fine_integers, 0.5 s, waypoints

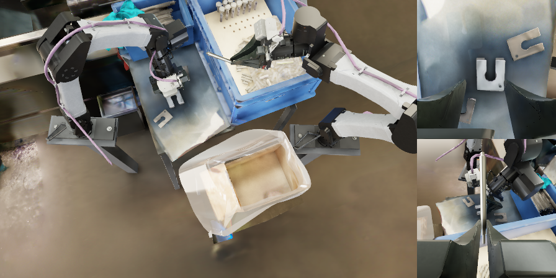R 134 -80 252, -13 98 -13, 98 14 12, 8. L 129 104 45, -55 -32 -77, -43 90 -6, 61. Camera -294 -30 1024, 26 1 -97, 4 -100 0
13397,-7951,25154,-11289,-14530,-11393,844,12865,10424,4462,5132,-24171,2709,6094

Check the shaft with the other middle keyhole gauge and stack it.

13398,-7949,25162,-11271,-14543,-11413,0,13933,10625,5652,9854,-24199,3822,6674
